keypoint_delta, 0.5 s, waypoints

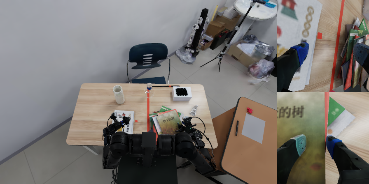R 299 1124 416, -29 64 71, 94 6 32, 31. L -116 1112 438, 54 59 60, 69 -72 9, 71. Camera 1218, -2 85 53, 100 2 0

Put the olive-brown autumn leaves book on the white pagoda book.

R479503492503503499494503497 L560503465493484511522487503
